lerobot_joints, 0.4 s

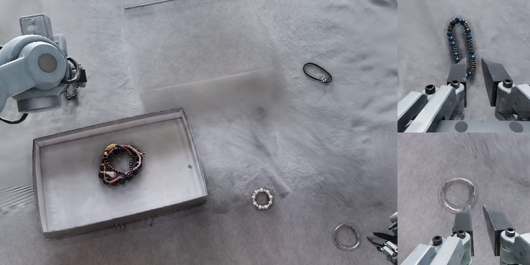R joints -43 -43 -22 135 85 -16 -17, 277 -341 53, 35 25 -90, 57 -82 0, 15. L joints 125 48 -78 -96 -159 18 -51, 597 238 52, 42 8 -91, 19 -98 0, 17. Camera 152 -1 862, 38 -3 -92, -2 -100 2
{"right_j1.pos": -43.0, "right_j2.pos": -43.2, "right_j3.pos": -21.7, "right_j4.pos": 135.4, "right_j5.pos": 84.8, "right_j6.pos": -16.4, "right_j7.pos": -17.2, "right_grip.pos": 15, "left_j1.pos": 125.3, "left_j2.pos": 47.8, "left_j3.pos": -78.2, "left_j4.pos": -96.3, "left_j5.pos": -158.7, "left_j6.pos": 18.4, "left_j7.pos": -51.4, "left_grip.pos": 17}

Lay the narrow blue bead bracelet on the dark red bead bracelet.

{"right_j1.pos": -43.0, "right_j2.pos": -43.1, "right_j3.pos": -21.7, "right_j4.pos": 135.4, "right_j5.pos": 84.8, "right_j6.pos": -16.4, "right_j7.pos": -17.3, "right_grip.pos": 15, "left_j1.pos": 127.9, "left_j2.pos": 46.6, "left_j3.pos": -80.5, "left_j4.pos": -95.0, "left_j5.pos": -156.5, "left_j6.pos": 19.3, "left_j7.pos": -50.7, "left_grip.pos": 18}
